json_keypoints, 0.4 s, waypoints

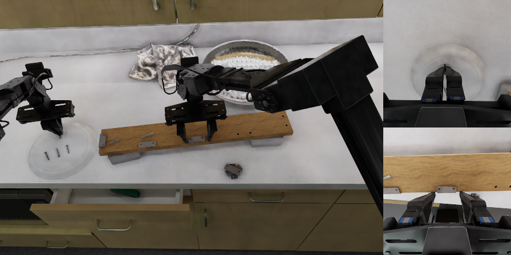R 454 -54 77, -3 0 -100, -3 -100 0, 57. L 585 359 25, 11 1 -99, 2 -100 -1, 3. Camera -6 -18 715, 61 -3 -79, -13 -99 -6
{"right": {"points": [457.5, -53.9, 197.2, 454.7, -16.0, 77.1, 452.6, -92.7, 77.4]}, "left": {"points": [572.1, 357.4, 144.4, 585.3, 347.6, 25.0, 584.8, 370.1, 25.3]}}

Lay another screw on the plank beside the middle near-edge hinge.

{"right": {"points": [426.7, -87.8, 223.8, 434.3, -49.2, 104.0, 415.5, -124.8, 103.8]}, "left": {"points": [571.8, 352.2, 157.4, 584.5, 342.9, 38.1, 584.2, 362.8, 38.1]}}
